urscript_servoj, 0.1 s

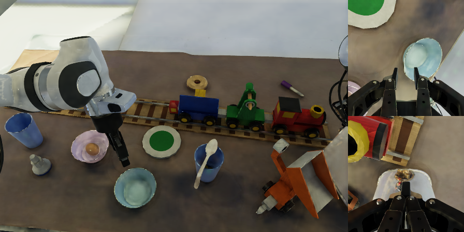R joints -2 5 -2 -120 -4 112 -14, 497 -452 115, -22 -6 -97, 23 -97 1, 0. L joints -20 -8 -5 -140 -22 115 47, 339 194 90, -35 -22 -91, -75 -52 41, 32. Camera 9 2 705, 63 8 -77, 9 -100 -3
servoj([-0.0370, 0.0845, -0.0398, -2.1022, -0.0746, 1.9563, -0.2526]) # right
rq_move(255) # right
servoj([-0.3513, -0.1480, -0.0883, -2.4466, -0.3894, 2.0018, 0.8152]) # left
rq_move(161) # left

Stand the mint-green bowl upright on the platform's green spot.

servoj([-0.0363, 0.0975, -0.0389, -2.1036, -0.0694, 1.9571, -0.2469]) # right
rq_move(254) # right
servoj([-0.3686, -0.1262, -0.0939, -2.4966, -0.4111, 2.0873, 0.8316]) # left
rq_move(163) # left
